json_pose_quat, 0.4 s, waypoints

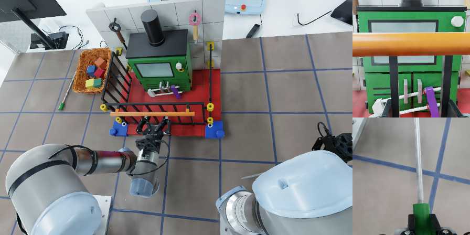R 309 -579 98, -20 41 -89, 96 28 -9, 20. L 463 17 202, 99 -4 -14, -4 -100 1, 63. Camera 160 -198 895, 37 18 -91, 7 -98 -16
{"right": {"position": [0.309, -0.579, 0.098], "rotation": [0.208, -0.593, -0.771, -0.104], "gripper": 0.020}, "left": {"position": [0.463, 0.017, 0.202], "rotation": [0.016, 0.756, -0.011, 0.654], "gripper": 0.063}}

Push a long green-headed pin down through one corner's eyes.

{"right": {"position": [0.326, -0.534, 0.176], "rotation": [0.200, -0.823, -0.523, -0.096], "gripper": 0.000}, "left": {"rotation": [0.015, 0.756, -0.011, 0.654], "gripper": 0.022}}
